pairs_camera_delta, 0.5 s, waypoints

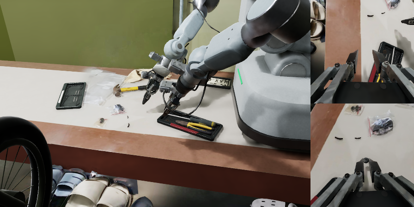R -56 -9 1385, -49 84 25, -23 -40 89, 12. L 41 34 1159, -41 61 68, 21 -66 72, 32. Camera 754, 0 -86 -51

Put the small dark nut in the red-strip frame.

R: position x=+114 y=+29 z=-55 rotation rx=-3.8 ry=+7.4 rz=-3.6 grip=-12 | L: position x=+0 y=+0 z=+0 grip=+1
